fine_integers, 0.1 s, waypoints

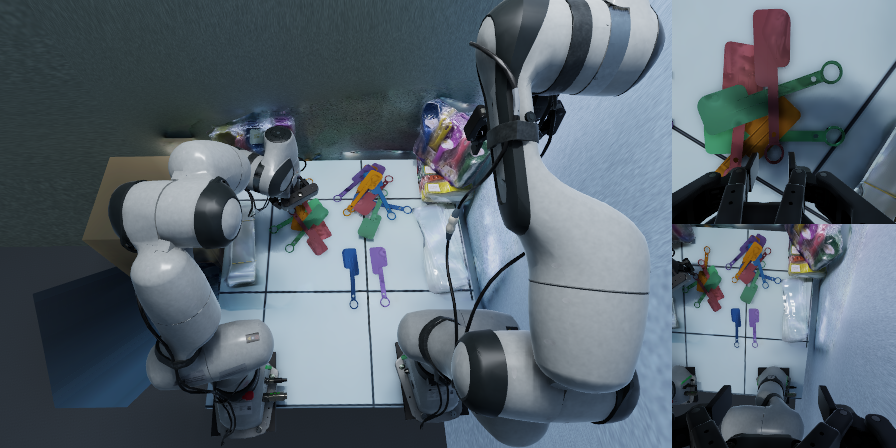R 271 -321 614, 0 0 -100, 0 -100 0, 90. L 520 116 68, -1 1 -100, -51 86 1, 36. Camera -171 4 1183, 48 -2 -88, -7 -100 -1
27074,-32059,61403,-31376,-50,46,8960,51975,11586,6789,8217,-30292,-194,3557

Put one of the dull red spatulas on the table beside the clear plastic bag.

27072,-32062,61412,-31435,-74,17,8960,49600,10189,3405,8482,-30212,-50,3544
